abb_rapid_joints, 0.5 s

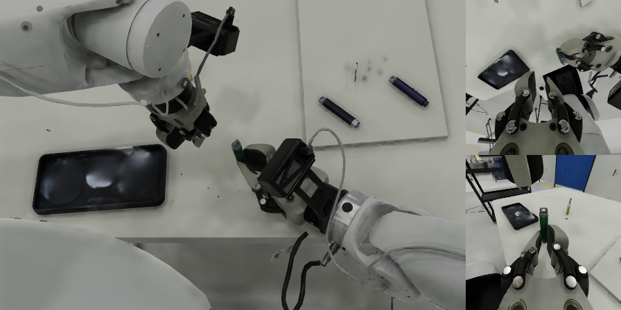R joints -50 -48 -3 -75 -46 -9 -45, 392 -45 70, 47 88 1, 88 -47 0, 11. L joints 6 -73 6 -90 -3 48 -71, 390 12 145, 6 -2 -100, -42 -91 -1, 18. Camera 3 -215 860, 44 21 -87, 12 -98 -17
T_ROB_R: MoveAbsJ [-50.4,-47.7,-3.2,-75.0,-46.1,-8.6,-44.9], vmax, fine, tool0;
T_ROB_R: g_MoveTo 10.6;
T_ROB_L: MoveAbsJ [5.9,-72.9,6.1,-89.8,-2.7,48.2,-71.4], vmax, fine, tool0;
T_ROB_L: g_MoveTo 18.1;

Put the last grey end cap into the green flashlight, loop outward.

T_ROB_R: MoveAbsJ [-48.5,-44.0,-3.0,-77.0,-45.5,-11.3,-43.5], vmax, fine, tool0;
T_ROB_R: g_MoveTo 0.0;
T_ROB_L: MoveAbsJ [5.2,-58.2,7.3,-102.4,-3.3,48.4,-67.4], vmax, fine, tool0;
